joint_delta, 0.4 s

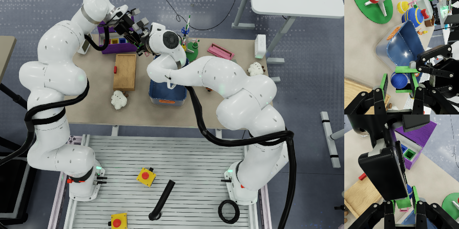R joints 41 25 1 -100 -1 167 0, 599 137 183, 52 45 -73, 69 -72 4, 36. L joints -2 30 -6 -82 -43 92 46, 601 142 181, -32 -68 -66, -52 -46 72, 51. Camera -184 -23 1149, 39 0 -92, 3 -100 2

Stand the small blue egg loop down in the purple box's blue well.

R500500500500500500500499 L499500500499500502500498
